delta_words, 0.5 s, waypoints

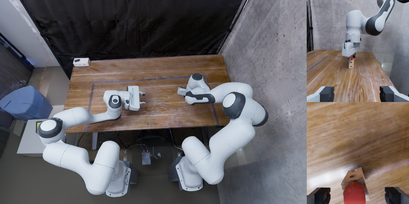R 288 1149 647, 0 100 1, 97 0 -25, 66. L -75 1054 585, 96 26 7, 9 -6 -99, 56. Camera 1221, 0 89 46, 100 0 0

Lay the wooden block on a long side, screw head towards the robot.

R left 1 up 1 away 4 tipnear 21 ccw 6 tipleft 2 open 1 L right 0 tipaway 0 open 1
